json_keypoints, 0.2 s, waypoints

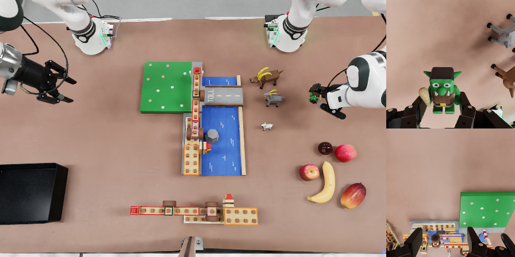R 462 -404 333, -1 48 -88, -100 0 1, 68. L 353 582 101, -49 -13 -86, -33 -89 33, 51. Camera 855 34 1047, -33 -1 -94, 0 100 -2
{"right": {"points": [462.9, -460.7, 438.2, 505.7, -403.7, 332.2, 418.0, -403.6, 333.1]}, "left": {"points": [412.3, 597.5, 203.6, 341.2, 550.4, 112.1, 364.6, 613.0, 89.0]}}

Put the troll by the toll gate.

{"right": {"points": [462.8, -460.7, 438.2, 505.7, -403.7, 332.1, 417.7, -403.6, 333.1]}, "left": {"points": [432.2, 561.9, 206.7, 365.4, 527.4, 111.9, 377.8, 551.7, 99.1]}}
